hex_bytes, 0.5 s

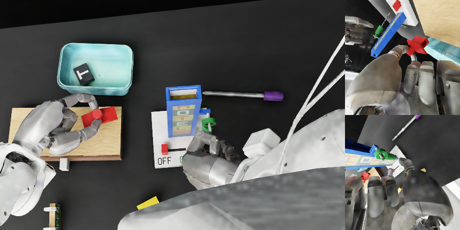R 73 718 174, 5 64 77, 99 -11 2, 33, tips -47 -75 198, -45 -117 198, -24 -79 96, -4 -83 91, 16 -88 80. L -155 750 244, 77 56 29, -34 -1 94, 17, tips -41 81 194, -42 107 195, -25 76 99, -5 79 94, 14 82 84. Camera 871, 0 95 31, 100 0 0

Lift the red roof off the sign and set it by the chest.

8008008008008008009ED800800800800800800800800800800800800800800800813810803800800800E12800800800800800800800800800800800800800800800
